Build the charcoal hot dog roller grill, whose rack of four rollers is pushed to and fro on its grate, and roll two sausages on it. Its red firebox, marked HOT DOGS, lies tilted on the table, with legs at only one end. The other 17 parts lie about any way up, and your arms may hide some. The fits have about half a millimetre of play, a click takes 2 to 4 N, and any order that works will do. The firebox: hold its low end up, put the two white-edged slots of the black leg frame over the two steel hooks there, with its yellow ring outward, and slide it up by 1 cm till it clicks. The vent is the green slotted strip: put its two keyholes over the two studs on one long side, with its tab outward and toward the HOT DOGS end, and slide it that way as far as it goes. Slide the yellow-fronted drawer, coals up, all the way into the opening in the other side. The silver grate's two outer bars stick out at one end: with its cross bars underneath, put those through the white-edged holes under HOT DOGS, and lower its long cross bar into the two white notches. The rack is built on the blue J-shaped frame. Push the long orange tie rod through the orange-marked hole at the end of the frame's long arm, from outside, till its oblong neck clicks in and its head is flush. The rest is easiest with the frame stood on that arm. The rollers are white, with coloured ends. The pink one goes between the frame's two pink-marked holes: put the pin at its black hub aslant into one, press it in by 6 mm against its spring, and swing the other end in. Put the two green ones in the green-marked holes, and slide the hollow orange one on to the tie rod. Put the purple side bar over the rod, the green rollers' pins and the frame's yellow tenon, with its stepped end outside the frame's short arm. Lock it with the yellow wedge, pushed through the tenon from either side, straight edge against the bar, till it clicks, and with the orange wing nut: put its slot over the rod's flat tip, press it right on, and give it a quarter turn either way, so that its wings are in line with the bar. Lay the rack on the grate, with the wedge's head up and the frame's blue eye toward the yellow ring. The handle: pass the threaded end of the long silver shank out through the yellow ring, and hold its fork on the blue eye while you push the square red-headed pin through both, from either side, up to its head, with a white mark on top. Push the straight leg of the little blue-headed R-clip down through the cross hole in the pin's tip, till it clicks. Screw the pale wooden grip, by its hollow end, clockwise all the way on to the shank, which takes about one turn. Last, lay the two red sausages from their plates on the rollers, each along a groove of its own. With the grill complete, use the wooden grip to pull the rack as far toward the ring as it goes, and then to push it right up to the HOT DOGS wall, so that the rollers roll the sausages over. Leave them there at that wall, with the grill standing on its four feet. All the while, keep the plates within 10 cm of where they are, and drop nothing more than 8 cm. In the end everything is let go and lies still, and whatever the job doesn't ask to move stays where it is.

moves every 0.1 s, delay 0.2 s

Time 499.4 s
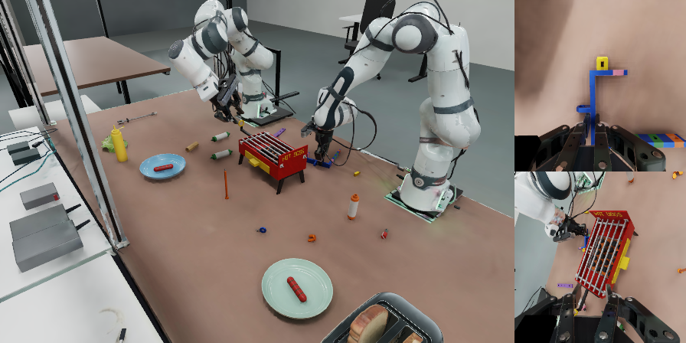C534 R484635548555579528456556430043e463565645 L574700568500600499550500587009e619544511

R518506498517516482500
R518504498517516482500
R517502498518515482500
R516500498518515482500
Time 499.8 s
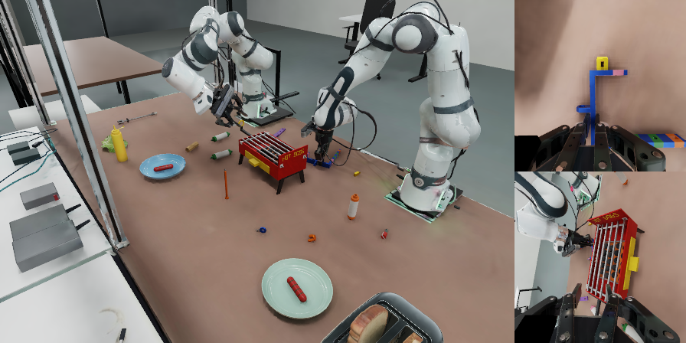C534 R487639549569566529452572449043e459569644 L574700568500600499550500587009e619544511

R514499497518515482500
R513498496518515482500
R511497496518514482500
R510496495518514482500
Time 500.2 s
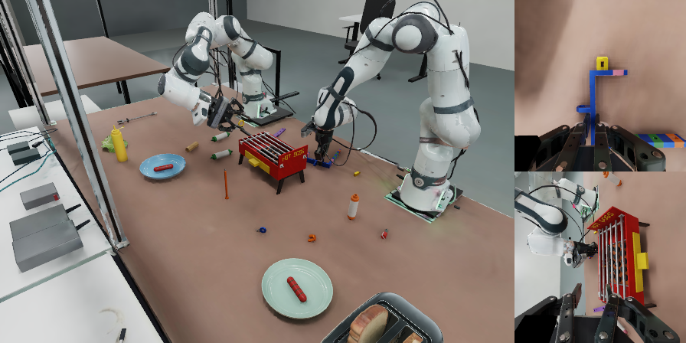C534 R490641550580552528454585472043e456573643 L574700568500600500550500587009e619544511

R508495494518513482500
R506494493518513481500
R504493492518513481500
R503493491518512481500
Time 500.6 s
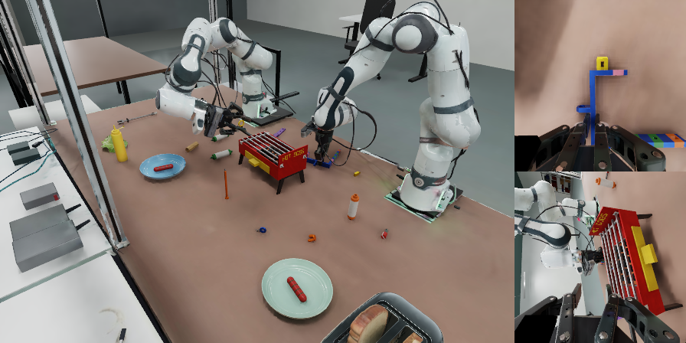C534 R492643550590537524462593497043e452576643 L574700568500600500550500587009e619544511

R501493490517512481500
R499492489517511481500
R498491489515510482500
R497491489513509483500
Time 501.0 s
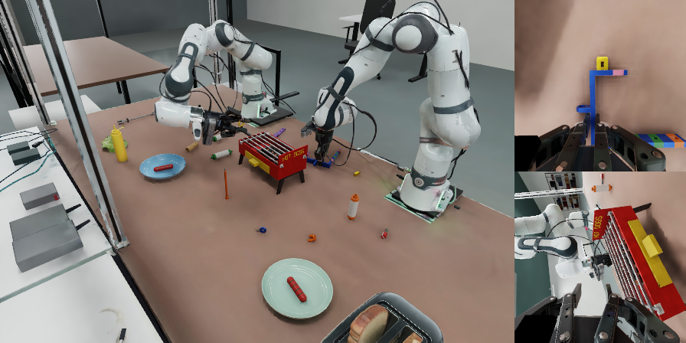C534 R492643549596522517475595520043e448580644 L574700568500600500550500587009e619544511

R497491490510507485500
R498490490507505487500
R499489491503503489500 L499488499
R500489491500502491500 L498475499
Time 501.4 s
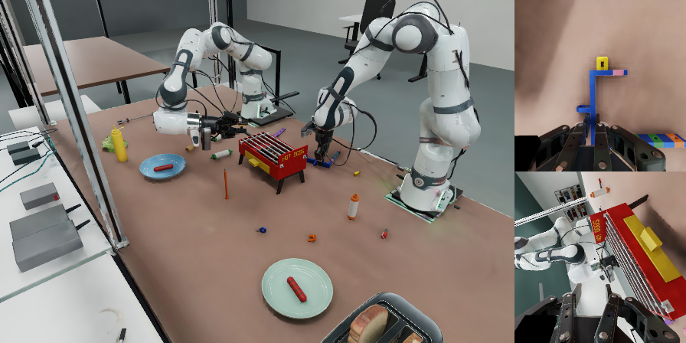C534 R491644548599510511487592537043e446583644 L574700568500600500550500587009e620544511

R500489492499502492500 L492462495499500501492
R500489492498501493500 L488454488496501502492
R500489492498501493500 L488459486495501502492
R500489492498501493500 L487458485495501502492
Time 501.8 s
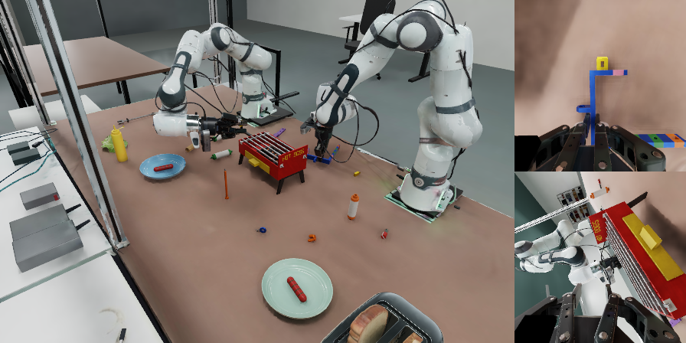C534 R491644548599507510489591540043e445584644 L573694569501600502548498588009e624542510

R500489492498501493500 L488457487496501502492
R500489492497501493500 L486454488496501501492
R500489492497501493500 L487449491496501501492
R500489492497501493500 L488445494497501501492
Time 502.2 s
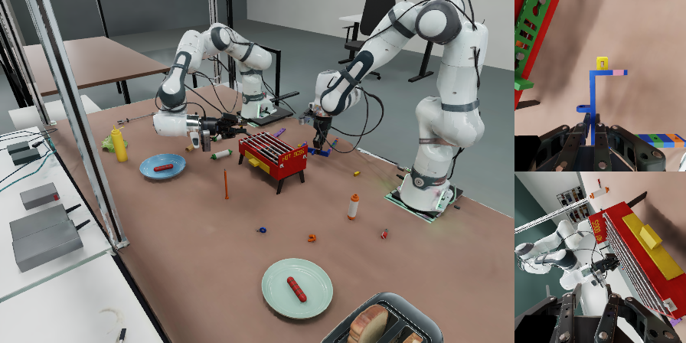C534 R491644548599507510489591540043e445584644 L570683565499600498546502589009e637537511

R500489492497501493500 L490442498
R500489492497501493500 L493455501
R500489492497501493500 L497455504
R500492493497501494500 L501453507
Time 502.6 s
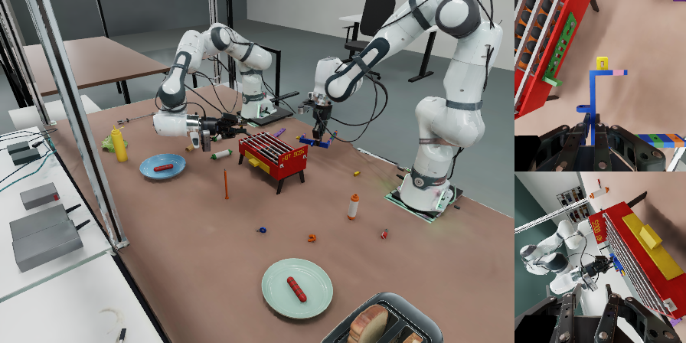C534 R491643548599507510490591540043e445584644 L567670562498600495545505589009e650535514

R499496494497501496500 L504448510502503497492
R498499495498500497500 L502456510502503498492
R499500496 L504453512504504498492
R499499497 L507452514506504497492
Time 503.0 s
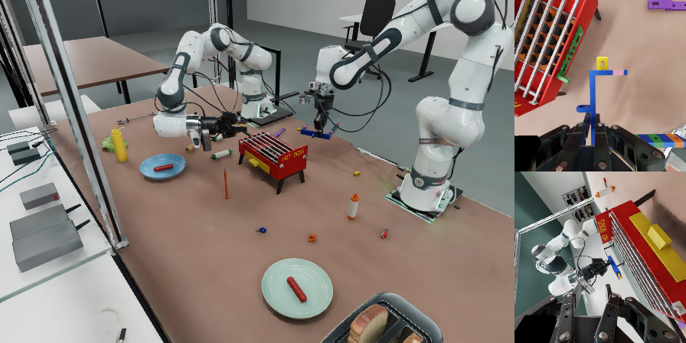C534 R491641547600502509494591540043e445585644 L568659562498600494544506589009e661534516

R499499496 L509450516506504497492
R500499496 L499447516510503497492
R500499496 L490445517514502497492
R500499497 L488457513513503497492
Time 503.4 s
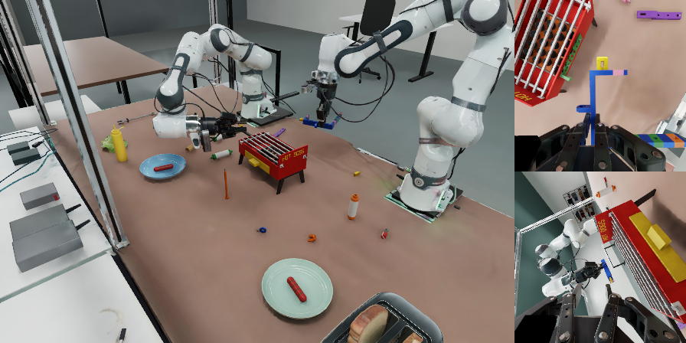C534 R491642547600502509495591540043e445586644 L570648564499600497545503589009e669535516

R500499497 L476466506514501496492
R500499497 L467475502515499496492
R500499497 L461478500516497495492
R500499497 L454484496516496495492
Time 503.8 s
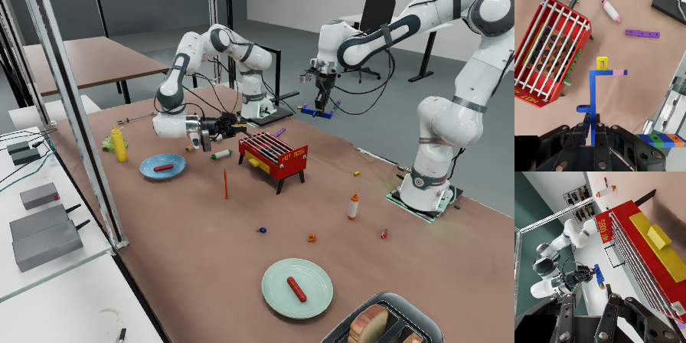C534 R491641547600502509495591540043e445586644 L566637565498600508543494590009e672535514

R500499497 L449489493515496495492
R501500497 L446493491515496495492
R502500498 L456495496512498496492
R502500498 L456498493511497497492
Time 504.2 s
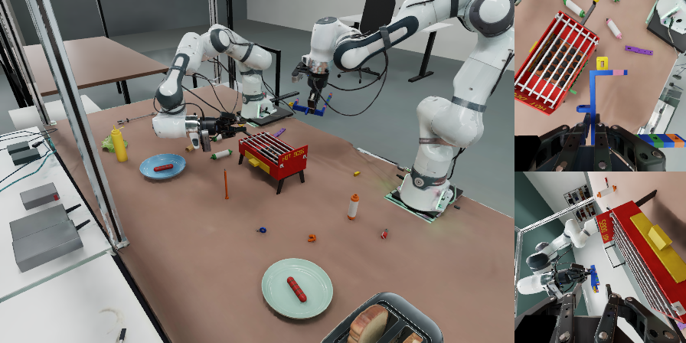C534 R490641547600501509495592540043e444586644 L556633560498598520537482591009e667534512

L455500490510497497492
L452501485511496498492
L459500488509497498492
L458503485509497498492
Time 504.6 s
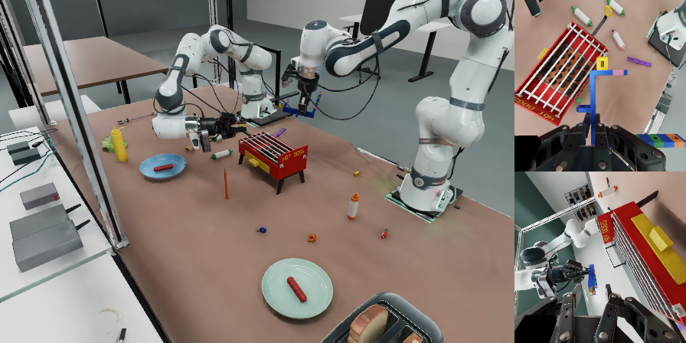C534 R490641546600501509496592539043e444587643 L546633555498596527531475592009e659534510

L458505482508496498492
L454507478508495499492
L462506484507497499492
L463511483507498499492
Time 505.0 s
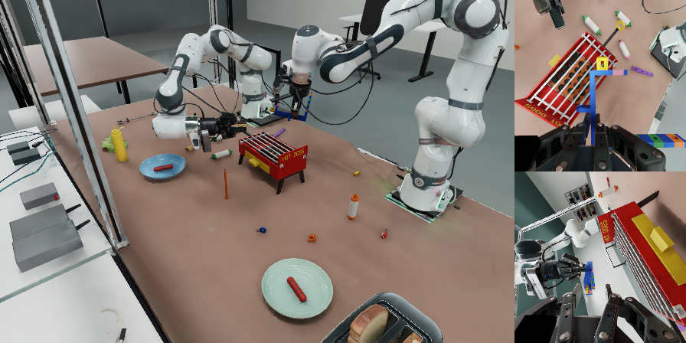C534 R491641546600501509496592539043e444587643 L537634549497595532525470592009e652534508

L466513485506498499492
L467514485506498499492
L472511489505499499492
L476513493505500499492
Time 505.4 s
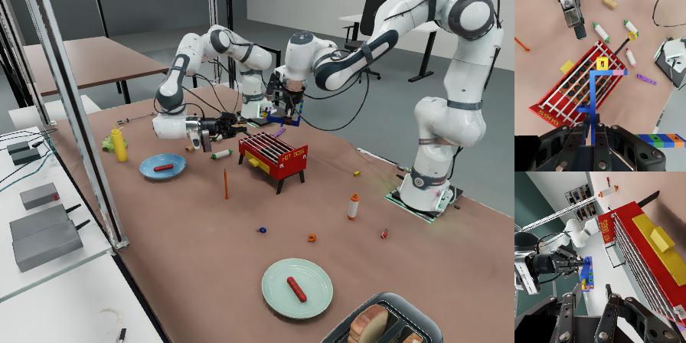C534 R491641546600501509496592539043e445587643 L530637542495594534520467592009e646534506

L479514496504501500492
L481515498504501500492
L483515498503501500492
L485513499503501499492
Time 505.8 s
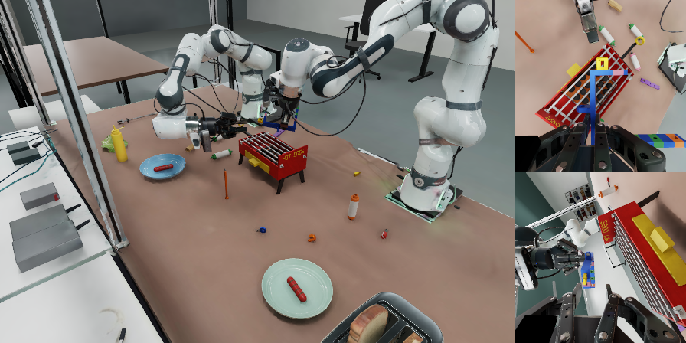C534 R491641546600501509496592539043e445587643 L527641539494593535518466592009e642535504

L486513499503501499492
L488513499503502499492
L488513500503502499492
L489514500503502500492
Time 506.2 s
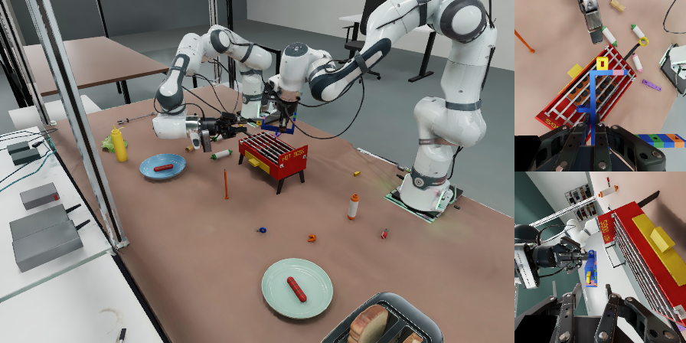C534 R491641546600501509496592539043e445587643 L525644538494593536517466592009e640535503

L489512500503502500492
L490510500503502500492
L492508500502502499492
L492506500502502499492
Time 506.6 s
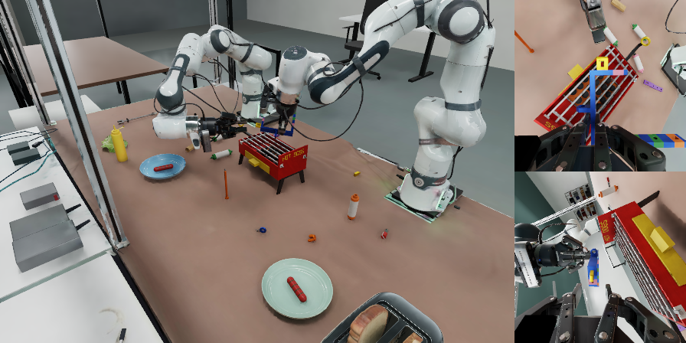C534 R491641546600501509496592539043e445587643 L525646538494593536517465592009e638536503

L492506500
L492506500
L492506500
L492506500
L492506500
L492505501
L492503502
L493500503
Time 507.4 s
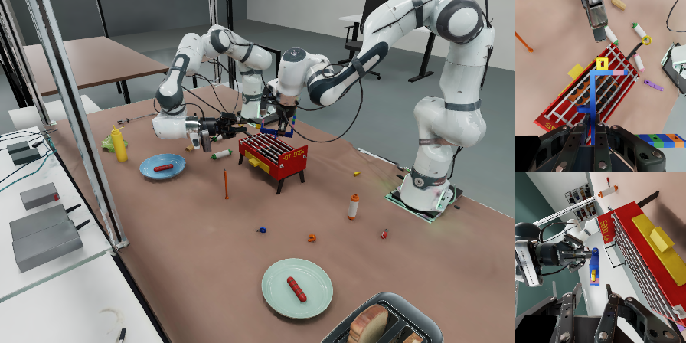C534 R491641546600501509496592539043e445587643 L525647537495593537517465592009e637536502

L495498504
L497497503
L498497503
L499497503
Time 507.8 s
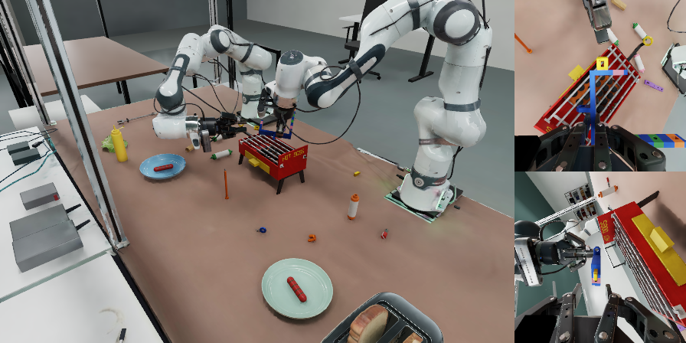C534 R491641546600501509496592539043e445587643 L523648537495593537518464592009e635537502

L499498503
L499498503
L499498503
L499498503
L499498503
L499498503
L499498502
L499499502
L500499501
hold
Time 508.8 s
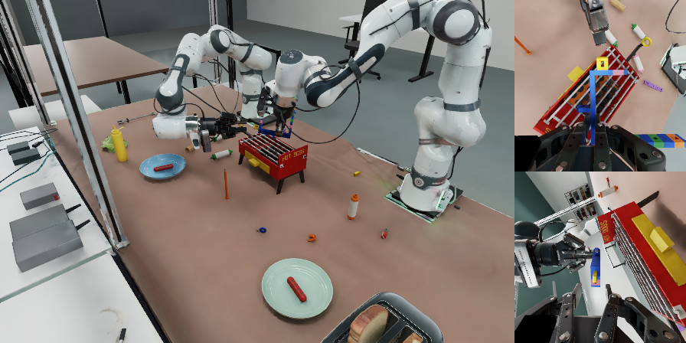C534 R491641546600501509496592539043e445587643 L523647538495593538518464591008e635537502

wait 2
R508500502
R516500503
R516500503
R521498504
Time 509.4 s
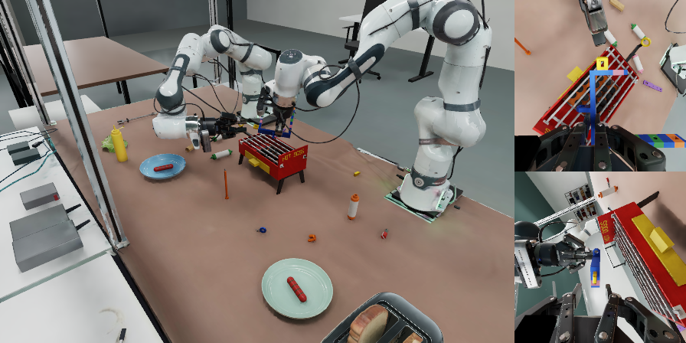C534 R491641546600501509496592538043e445587643 L523647538495592538518464591008e634537502

R522496505
R521495505
R519494506
R517494506
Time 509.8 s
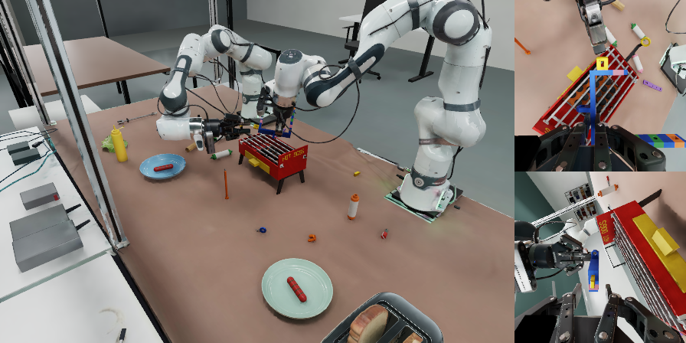C534 R495642546600501510496592538043e446587643 L523647538495592538518463591008e634537502

R516494506500501501500
R513494506
R513495506
R513495506
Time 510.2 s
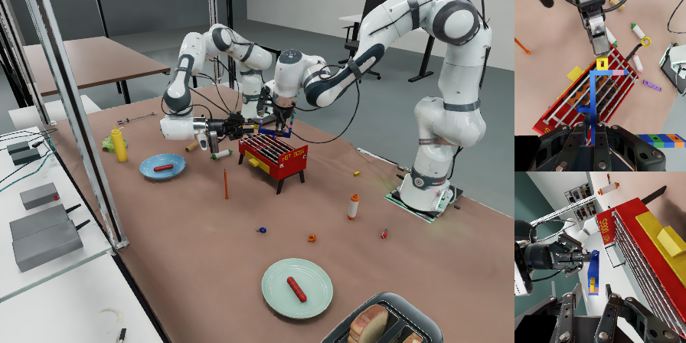C534 R498642546600501509496592538043e446585643 L523647538495592538518463591008e634537502

R512495505
R512495505
R510495504
R509495504
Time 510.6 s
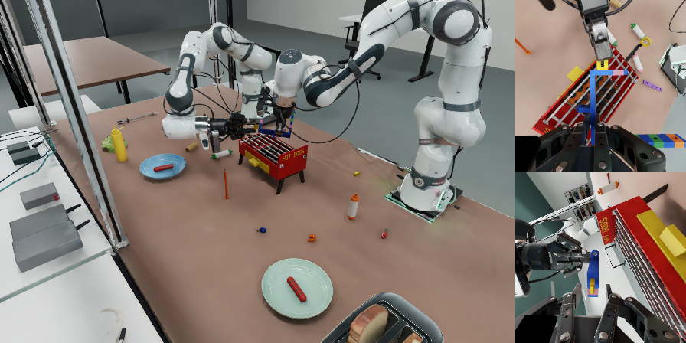C534 R500642546600501509495593538043e447584643 L523647538495592538518463591008e634537502

R507495504
R507495504
R507495504
R507495504
R507494504
R506495504
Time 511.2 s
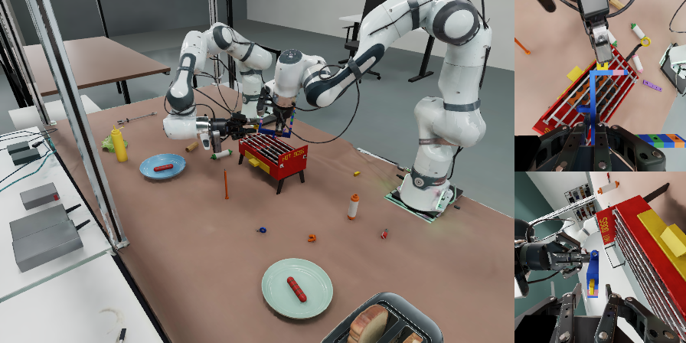C534 R501642546600501509495592538043e447583643 L523647538495592538518463591008e634537502

R504496504
R502497503
R501498502
hold
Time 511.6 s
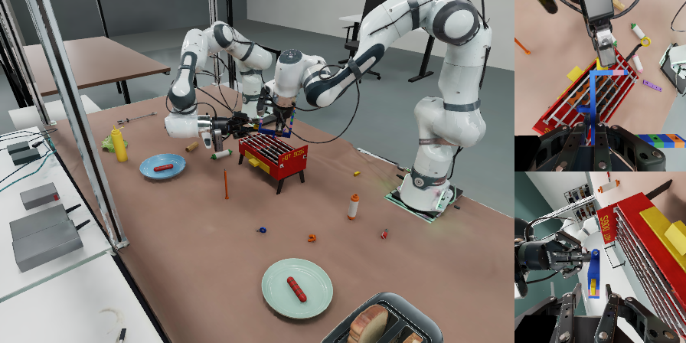C534 R502641547600502509495592538043e448581644 L523647538495592538518463591008e634537502

hold
hold
R499499501
R498499501
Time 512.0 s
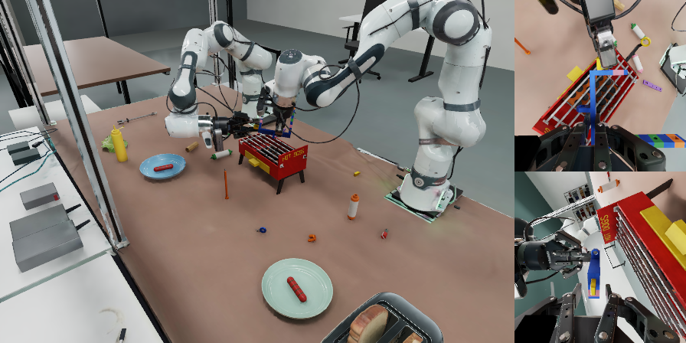C534 R503641547600502509495592538043e448581644 L523647538495592538518463591008e634537502

R498499501
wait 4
R502499500
R505499500501500499500
R505499500
R504500500
R502500500
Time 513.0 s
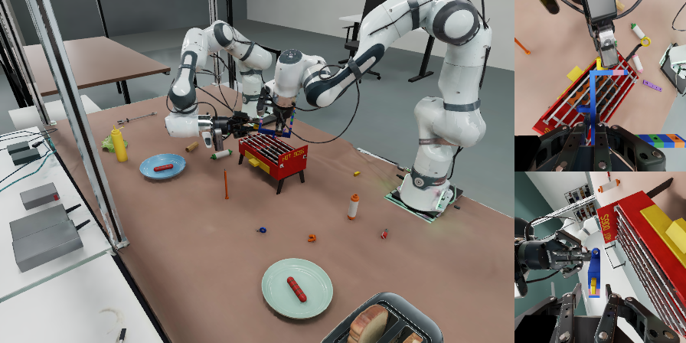C534 R503641548600501509496592538043e448580644 L523647538495592538518463591008e634537502

hold
hold
hold
R501499499
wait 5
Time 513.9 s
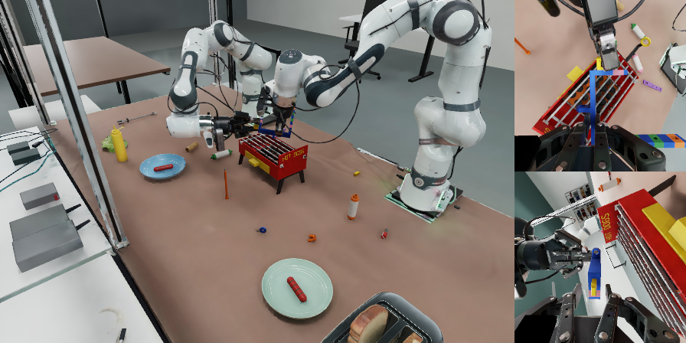C534 R504641548600501509496592538043e448580644 L523647538495592538518463591008e634537502

R501500500
R503500500
R503500500
R503500500
R502500500
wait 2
R503500500
R505500500
R504500500
R503501500
